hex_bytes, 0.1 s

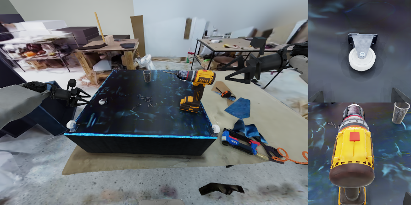R 317 200 397, -85 44 30, 33 0 94, 89. L -413 396 447, 77 57 29, 35 0 -94, 65. Base. Head 0 43. Camera 450, -1 69 72, 100 1 0

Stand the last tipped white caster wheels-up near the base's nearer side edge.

80080080080080080001080D7F4816819802807473800800800800800
